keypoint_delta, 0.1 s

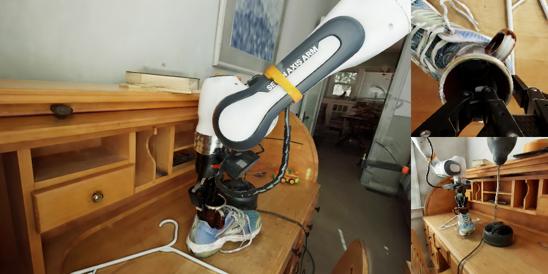R 30 329 478, 0 100 0, -54 0 -84, 23. Camera 456, 3 26 97, 100 -10 0

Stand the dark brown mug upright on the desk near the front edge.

R500500499489500480515500520
